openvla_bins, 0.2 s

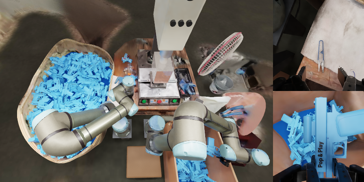R 610 471 872, -3 44 90, 47 -78 40, 33. L -61 77 1060, -2 46 89, -41 -81 41, 66. Camera 1082, 2 -46 -89

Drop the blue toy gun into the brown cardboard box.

130 153 149 125 139 147 0 128 128 128 128 128 128 192
